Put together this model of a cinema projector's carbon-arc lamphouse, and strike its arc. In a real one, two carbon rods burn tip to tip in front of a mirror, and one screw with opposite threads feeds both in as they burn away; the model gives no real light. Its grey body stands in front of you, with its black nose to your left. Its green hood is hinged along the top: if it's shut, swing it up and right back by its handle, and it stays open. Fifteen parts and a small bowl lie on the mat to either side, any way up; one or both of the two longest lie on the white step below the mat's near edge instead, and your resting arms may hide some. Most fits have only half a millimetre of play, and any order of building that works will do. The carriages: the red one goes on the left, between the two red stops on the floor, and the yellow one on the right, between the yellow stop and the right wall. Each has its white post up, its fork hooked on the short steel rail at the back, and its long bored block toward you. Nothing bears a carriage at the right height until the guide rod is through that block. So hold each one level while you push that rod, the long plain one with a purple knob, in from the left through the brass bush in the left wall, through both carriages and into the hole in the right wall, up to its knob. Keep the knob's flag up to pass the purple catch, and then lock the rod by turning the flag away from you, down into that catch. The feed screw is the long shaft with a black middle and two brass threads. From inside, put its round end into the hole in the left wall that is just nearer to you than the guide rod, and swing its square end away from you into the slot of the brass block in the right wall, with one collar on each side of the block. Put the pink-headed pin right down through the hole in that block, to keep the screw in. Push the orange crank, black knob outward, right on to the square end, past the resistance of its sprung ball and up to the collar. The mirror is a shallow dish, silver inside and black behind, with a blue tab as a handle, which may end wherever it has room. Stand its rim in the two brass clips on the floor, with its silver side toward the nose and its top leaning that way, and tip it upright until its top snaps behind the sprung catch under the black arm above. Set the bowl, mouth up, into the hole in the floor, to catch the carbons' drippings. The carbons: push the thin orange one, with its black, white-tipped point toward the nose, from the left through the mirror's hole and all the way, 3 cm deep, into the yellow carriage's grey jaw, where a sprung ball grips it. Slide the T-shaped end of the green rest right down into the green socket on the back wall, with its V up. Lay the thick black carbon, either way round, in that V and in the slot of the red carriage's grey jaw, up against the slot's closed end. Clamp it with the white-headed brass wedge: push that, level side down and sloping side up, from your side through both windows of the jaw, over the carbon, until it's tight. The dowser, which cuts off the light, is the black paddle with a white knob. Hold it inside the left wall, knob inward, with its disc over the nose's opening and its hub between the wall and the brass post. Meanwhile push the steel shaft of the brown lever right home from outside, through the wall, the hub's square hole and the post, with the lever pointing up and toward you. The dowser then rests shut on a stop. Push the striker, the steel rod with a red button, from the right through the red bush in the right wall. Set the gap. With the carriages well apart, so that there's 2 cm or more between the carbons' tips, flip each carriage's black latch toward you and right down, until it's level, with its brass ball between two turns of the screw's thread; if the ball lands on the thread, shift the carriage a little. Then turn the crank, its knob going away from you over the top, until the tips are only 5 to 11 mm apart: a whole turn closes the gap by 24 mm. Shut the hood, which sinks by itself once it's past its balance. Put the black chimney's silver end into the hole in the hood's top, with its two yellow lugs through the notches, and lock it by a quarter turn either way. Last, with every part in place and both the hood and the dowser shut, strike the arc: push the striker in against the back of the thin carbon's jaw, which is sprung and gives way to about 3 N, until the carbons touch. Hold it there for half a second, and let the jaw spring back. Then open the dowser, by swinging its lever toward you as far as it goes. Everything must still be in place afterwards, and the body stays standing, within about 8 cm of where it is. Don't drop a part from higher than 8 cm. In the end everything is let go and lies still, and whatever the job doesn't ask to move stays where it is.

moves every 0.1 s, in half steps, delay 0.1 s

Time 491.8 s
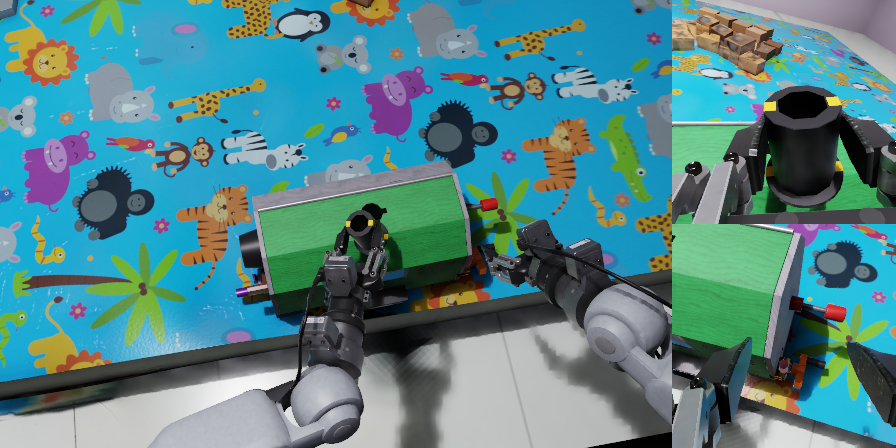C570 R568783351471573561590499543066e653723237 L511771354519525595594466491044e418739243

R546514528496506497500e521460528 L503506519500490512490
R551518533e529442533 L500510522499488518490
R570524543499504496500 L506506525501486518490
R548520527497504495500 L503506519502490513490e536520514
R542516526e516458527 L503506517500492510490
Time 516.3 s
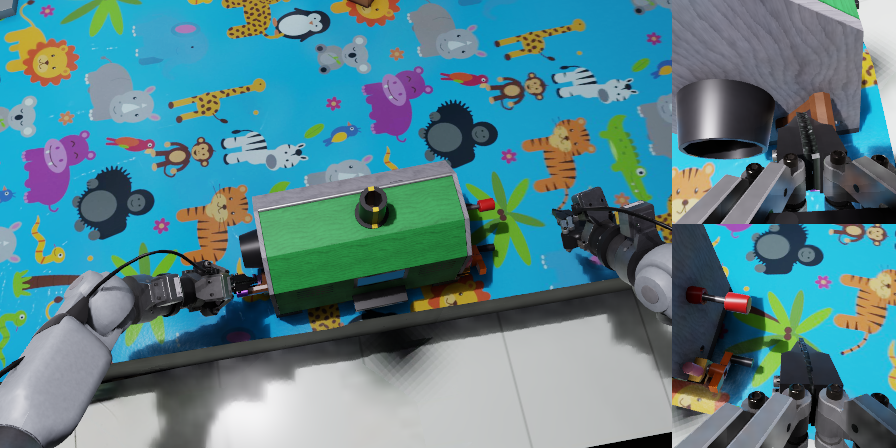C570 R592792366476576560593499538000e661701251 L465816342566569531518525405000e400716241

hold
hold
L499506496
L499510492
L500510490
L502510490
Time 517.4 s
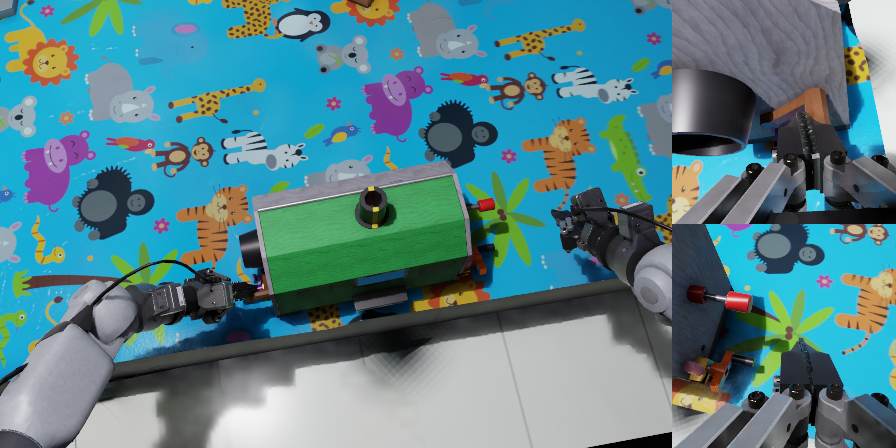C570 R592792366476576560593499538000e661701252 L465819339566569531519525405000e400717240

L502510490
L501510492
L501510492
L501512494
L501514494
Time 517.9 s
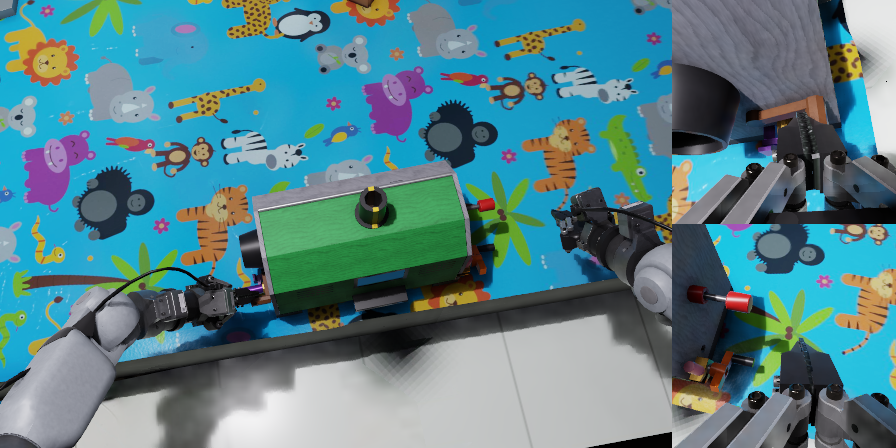C570 R592792366476576560593499538000e661701252 L466822337566569531519525405000e400718239

L501514494
L499512494
L501512496
L501514496
L501514496
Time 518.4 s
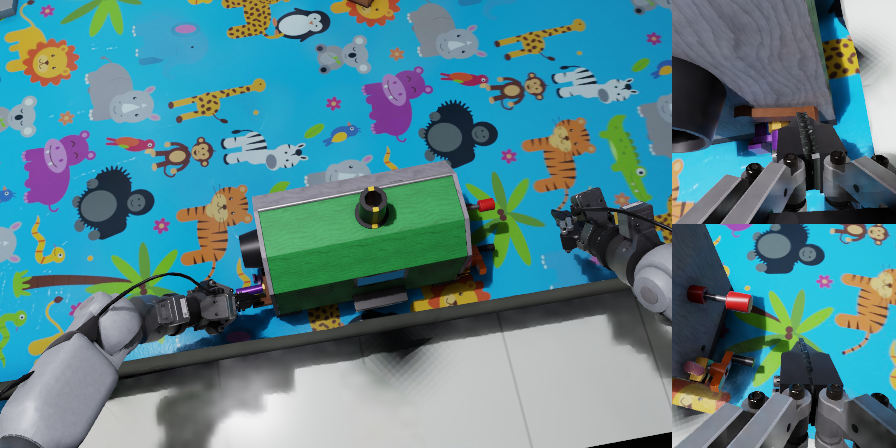C570 R592792366476576560593499538000e661701252 L466825336566569531519525405000e401719239

L499514496
L498514498
L498514498
L498514500
L498514500
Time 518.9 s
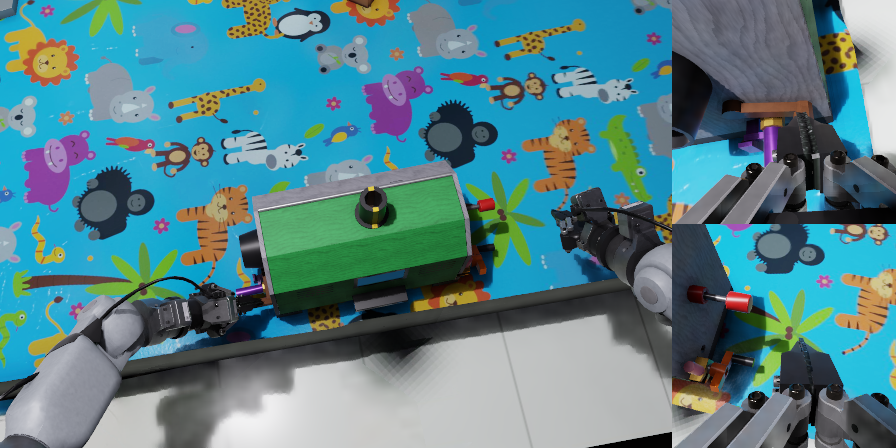C570 R592792366476576560593499538000e661701252 L466828335566569531518525405000e402721240

L500514500
L500514500
L498514500
L500500500
L500500500500500500500
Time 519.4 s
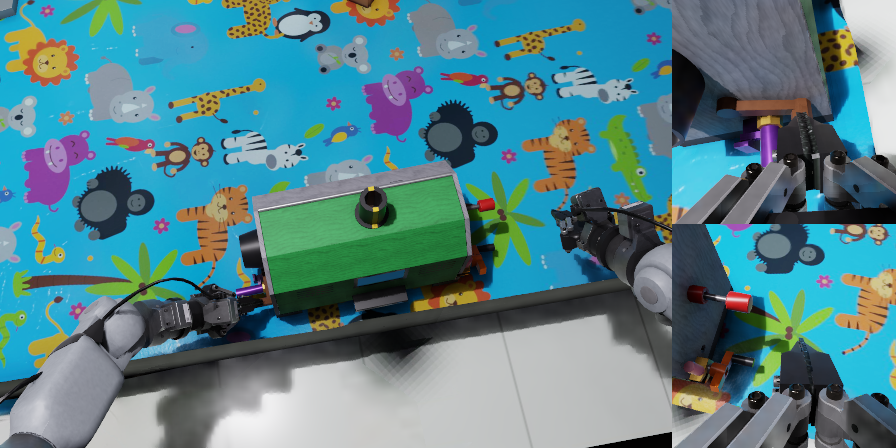C570 R592792366476576560593499538000e661701252 L466829336566568531518525405000e403722240

L500500500
hold
hold
R500500500500500500540 L481478491
R500500500500500500540 L464454484
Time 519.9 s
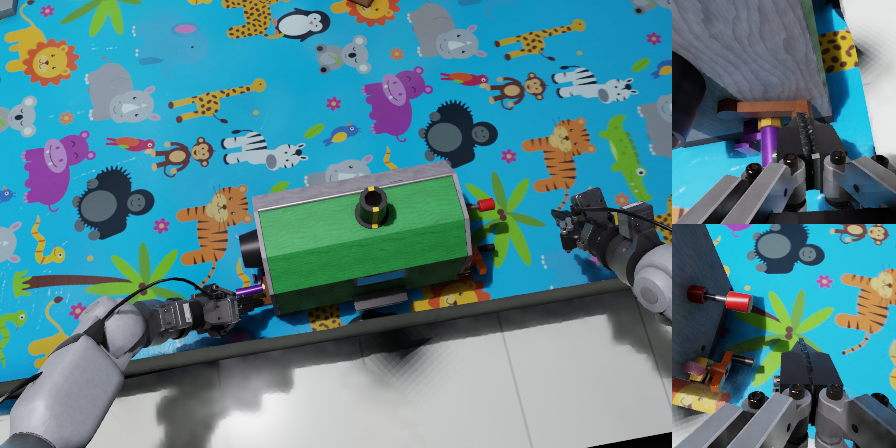C570 R592792366476576560593499538004e661701252 L466829335567568531518525405000e402721240

R500500500500500500540 L454438484
R500500500500500500532 L476454496
R500500500500500500520 L476456496502500498540
R500500500500500500510 L466450488500500498540
Re501488506 L451444489502500500540
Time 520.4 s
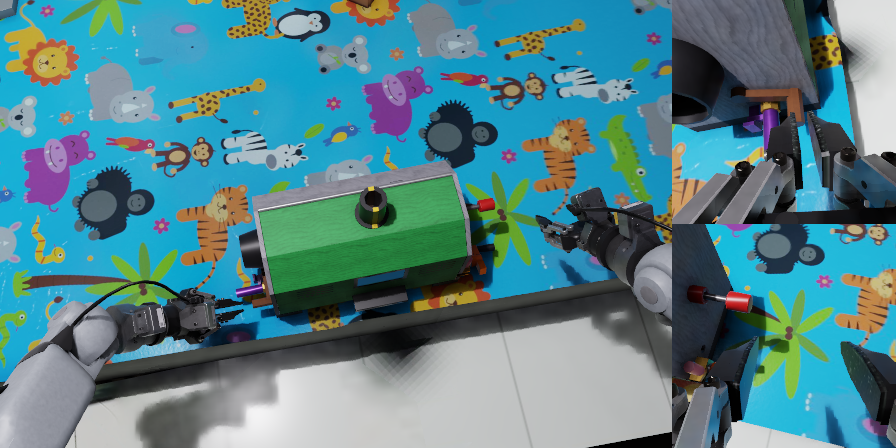C570 R592792366476576560593499538059e661700252 L456818330566569530518524405028e397713233

Re503488507 L470458497502500500531
L480464497502500500519
L481466495502502498509
L474468497
L480474500
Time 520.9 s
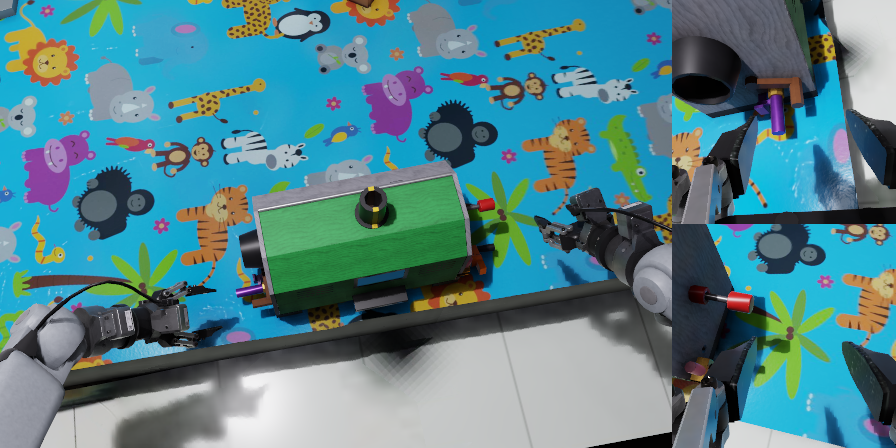C570 R591792366476576560592499538059e661699252 L449810327567568530518525405059e393707228

L482476501
L488478500
L492480501
L492482501
L491482503
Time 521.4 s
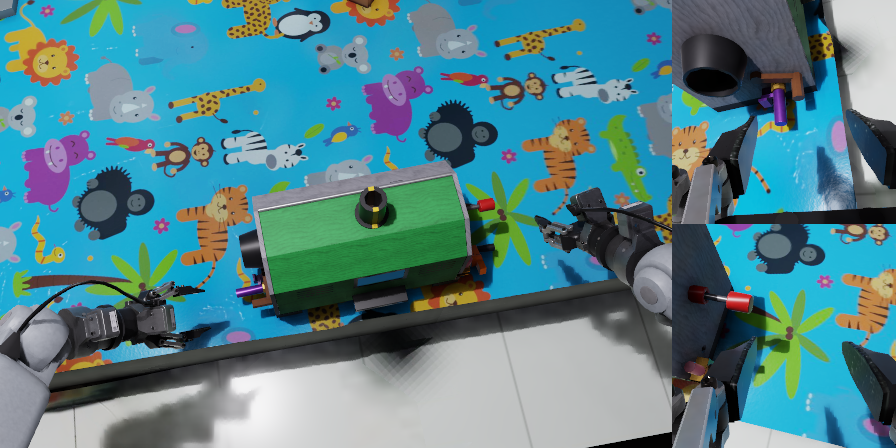C570 R591792366476576560592499538059e661699253 L446807326566568530518525405059e392705226

Re501490506 L491482503
Re501488506 L495484503
L499488504
L501490504
L501492504
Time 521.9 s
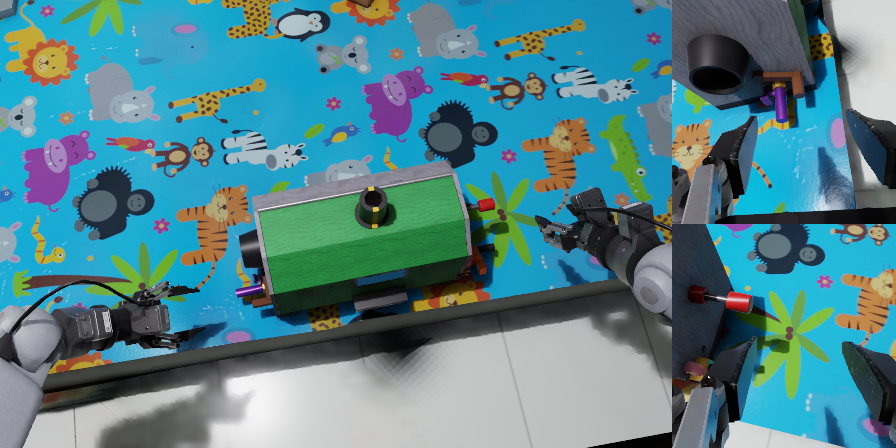C570 R591792366476576560592499538059e661698253 L444805326566568530518525405059e392704225

L501492504
L501494504
L500496502
hold
hold
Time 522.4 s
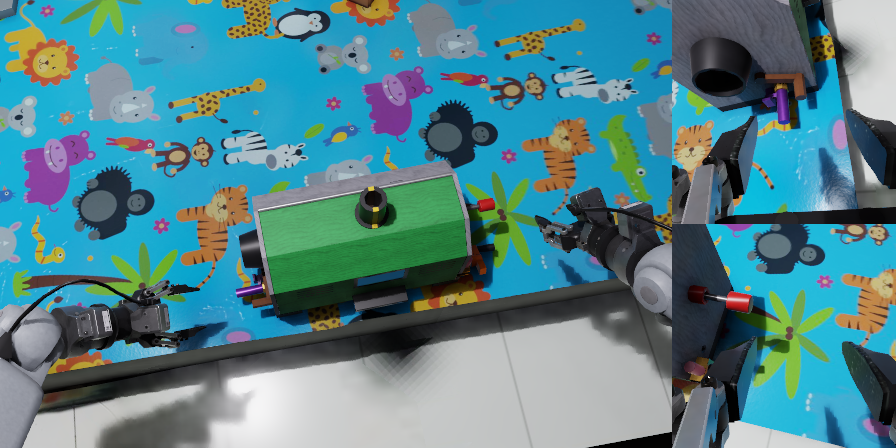C570 R591792366476576560592499538059e661698253 L444805326567568530518525405059e392704225

hold
hold
hold
hold
hold
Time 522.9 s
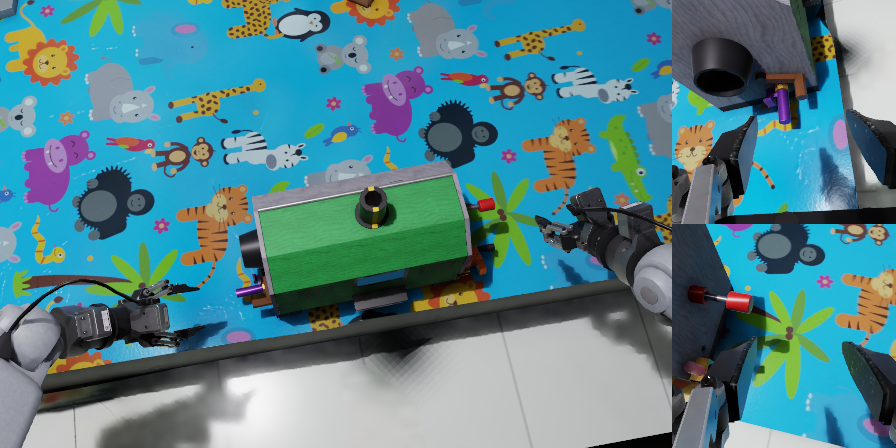C570 R591792366476576560592499538059e661698253 L444804326567568531518525405059e392704225

hold
hold
hold
hold
hold
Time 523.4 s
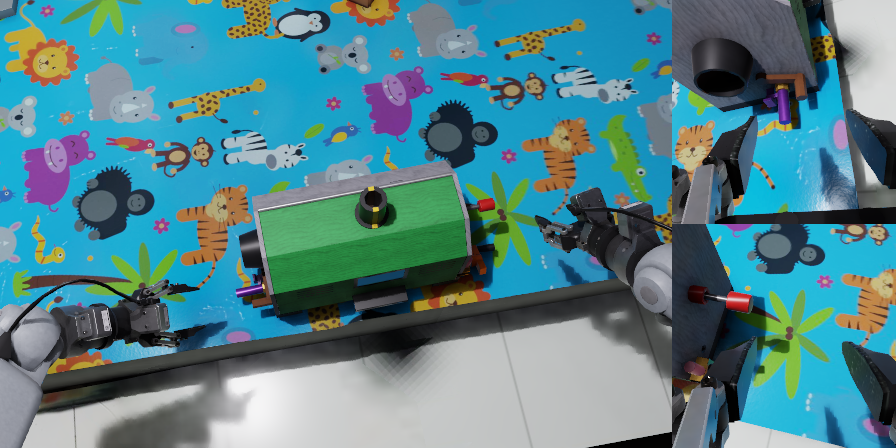C570 R591792366476576560592499538059e661698253 L444804326567568531518525405059e392704225

done
